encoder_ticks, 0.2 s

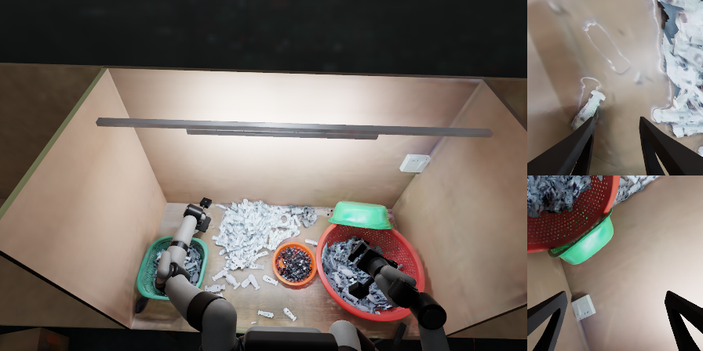R joints 49 67 125 -142 25 -41 -84, 277 -264 418, 77 1 -64, 33 85 41, 89. L joints -42 37 -32 -67 29 61 -27, 555 331 65, 27 -8 -96, -34 -94 -2, 40. Camera -91 66 1234, 63 -1 -77, 1 -100 2
2602,2810,3475,428,2333,1579,1093,89,1571,2474,1684,1289,2381,2743,1746,40

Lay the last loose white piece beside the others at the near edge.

2602,2810,3475,428,2333,1579,1093,89,1569,2449,1715,1355,2354,2722,1732,44
